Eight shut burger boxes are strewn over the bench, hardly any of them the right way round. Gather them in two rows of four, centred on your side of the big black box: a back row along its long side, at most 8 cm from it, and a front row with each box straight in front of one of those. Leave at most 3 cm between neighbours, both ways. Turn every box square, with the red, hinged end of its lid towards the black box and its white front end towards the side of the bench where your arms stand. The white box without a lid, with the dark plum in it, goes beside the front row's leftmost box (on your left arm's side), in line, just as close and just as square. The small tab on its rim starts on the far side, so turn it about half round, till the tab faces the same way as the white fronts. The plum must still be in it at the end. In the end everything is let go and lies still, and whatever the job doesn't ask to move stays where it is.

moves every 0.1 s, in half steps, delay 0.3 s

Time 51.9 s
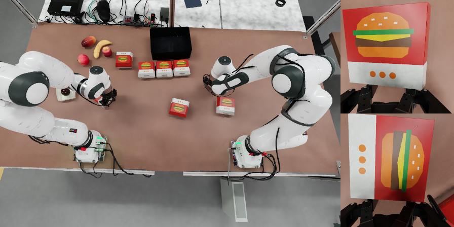C572 R579779386501600499573499431060e621624326 L392777358490599486559517579059e375612311

R540484490502456501500 L450502545512502491500
R542484491502452501500 L454504543512502491500
R546486494502444501500 L458506534509508492500
R551486498502442501500 L458508526506512492500
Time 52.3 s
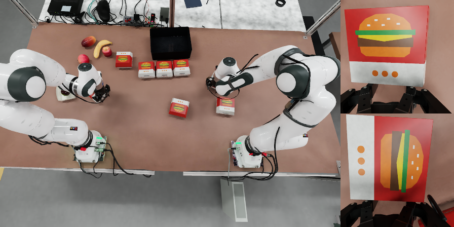C572 R584779385500600500587500451060e624623325 L381776367493599492560510580059e372612311

R552486501502442501500 L459508515501524496500
R552486503502442501500 L460510508498536499500
R550486507503442500500 L459510505498542499500
R548486508501440498500 L456510505498548499500
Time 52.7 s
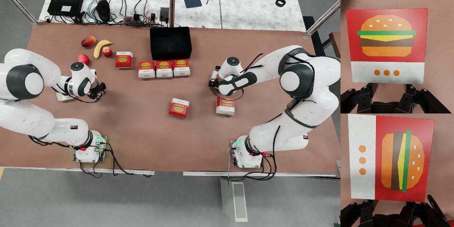C572 R590779385500600499597500475060e627622324 L374776371496600497564505576059e370612312

R545486510501440498500 L454510508498550499500
R543486512500440500500 L453508513501550498500
R541488515500442500500 L453508517504550495500
R540488520498442499500 L455508521504552491500
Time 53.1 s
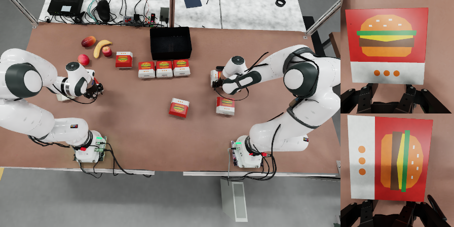C572 R596779387500600500600500503060e631622324 L367776371495600497579506561059e368612312

R537490524498442499500 L456510522504552491500
R533492529497440498500 L459512525503550490500
R530494534497440498500 L461512529502548494500
R526498536496440499500 L464514536501548496500
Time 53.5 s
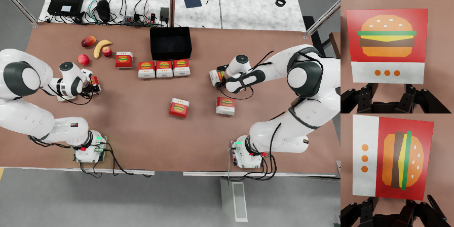C572 R602778389499600501595500530060e634622324 L360776372497600499593504537059e366612312

R519502539496442502500 L467514545500548497500
R515506541495442504500 L467516552500550497500
R512508544495442504500 L469516556498550496500
R508508546495442504500 L469518559497550498500
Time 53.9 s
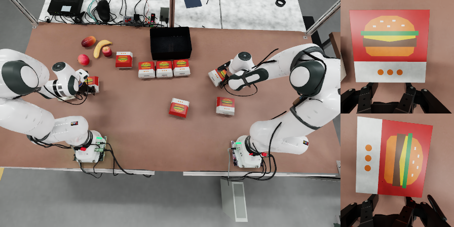C572 R607776394501600502583498556060e637622324 L353775373499600500599501511059e364612312

R504508548495442504500 L477518562497542498500
R500508547493442502500 L484518563497536498500
R496508549493440502500 L498518570497524498500
R493508550495440504500 L510518577497514498500
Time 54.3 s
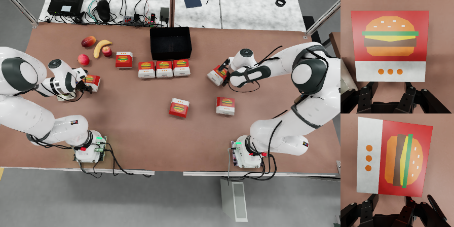C572 R610776400501600502564497577060e640624326 L348775379499600501599501485059e362613314

R490508550495442504500 L517520575497508498500
R489508549495442504500 L518520570497504498500
R486508547495442504500 L517522552
R483506547494442505500 L514520538
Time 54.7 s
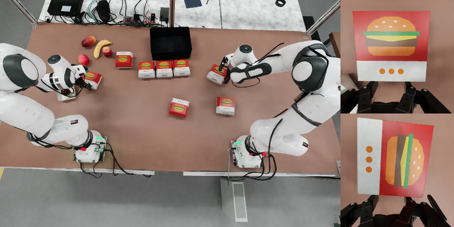C572 R611776407502600502536497593060e643627330 L346774387499600502596502473059e361614319

R480506545494444505500 L513490522
R479506542494446505500 L512458514
R481506533495456504500 L512446511
R480506530495462504500 L511422508
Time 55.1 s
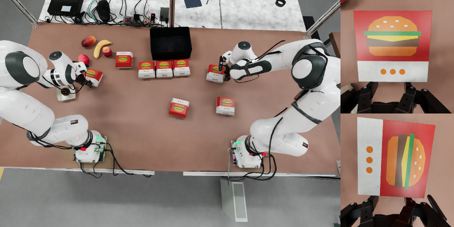C572 R610777412502600502512498599060e645630333 L346775391499600501596501472059e361615321

R481504526495464504500 L512408504
R478504526495462504500 L513398499
R482504521495470504500 L516420499
R478504523495464504500 L517450500499532494500
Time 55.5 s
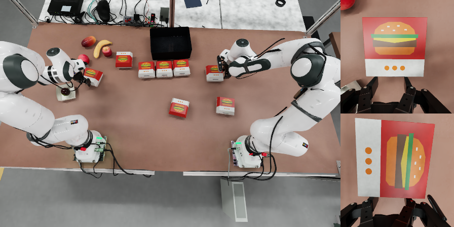C572 R608777417502600502491498600060e646633336 L346768391498600500596502471059e362613315

R473504527495456504500 L519480501499564494500
R468502531494446505500 L520502500498588493500
R461504533492444504500 L522510501498598493500
R459504532492442504500 L520510503496602495500
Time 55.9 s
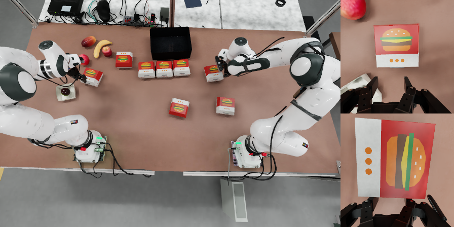C572 R606777420502600503475498597060e647635338 L345756391497600501593503464059e366610305

R455506531495442504500 L518508506498604496500
R456506520495452504500 L509502522498588496500
R457504508495464504500 L498498536498574496500
R455504490493478502500 L481498560498562496500
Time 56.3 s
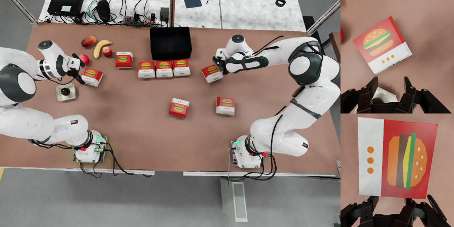C572 R602777424502600502450499587060e647638341 L345756391498600500564502423059e366610304

R453500476493486502500 L465500581498556496500
R461500476493490502500 L472508576496542495500
R458500466496494502500 L466516584495538496500
R455500457496496502500 L464522590495538496500
